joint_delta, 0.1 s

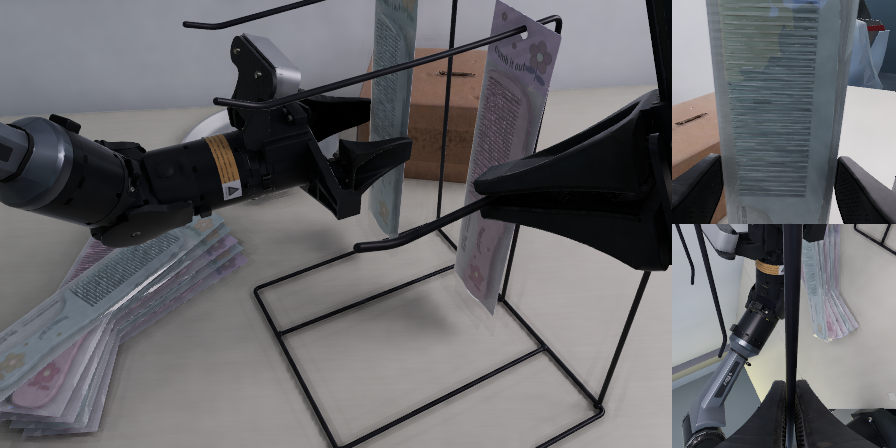R joints 7 51 -38 60 48 29, 197 -105 283, 43 78 -46, -43 -27 -86, 4. L joints -28 127 -69 46 -58 -25, 431 -58 153, 45 -89 -7, -89 -45 -1, 61. Camera 5 -34 450, 72 3 -69, 0 -100 -4

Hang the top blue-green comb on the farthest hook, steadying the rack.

R500500500500500500496 L488521460494506486494
